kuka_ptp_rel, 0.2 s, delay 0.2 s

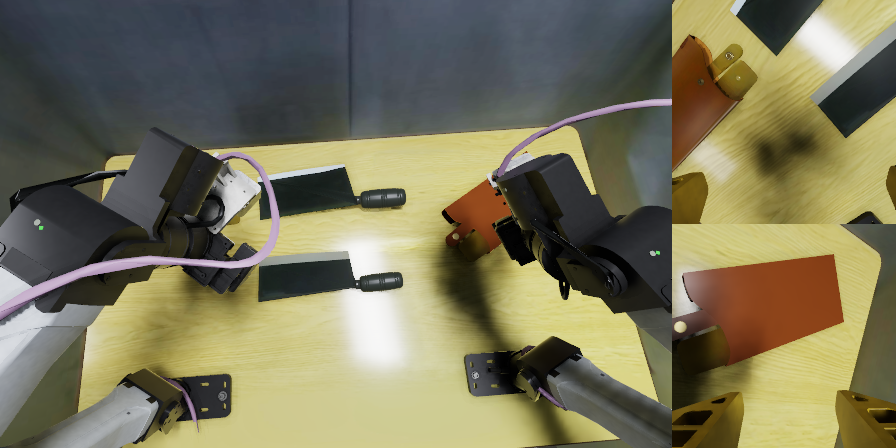R joints 27 64 61 -69 29 -1, 230 -282 188, 45 -32 -83, 28 -84 47, 48. L joints -33 77 79 -77 -4 9, 230 174 208, 26 -8 -96, -65 -76 -11, 91. Camera 94 17 697, 28 -2 -96, -7 -100 0

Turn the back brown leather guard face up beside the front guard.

R: PTP_REL {A1 6.05, A2 3.61, A3 -3.11, A4 -0.14, A5 4.30, A6 4.66}
R: GRIP(47.8)
L: PTP_REL {A1 6.24, A2 -1.10, A3 1.51, A4 -0.99, A5 1.17, A6 1.10}
L: GRIP(92.2)
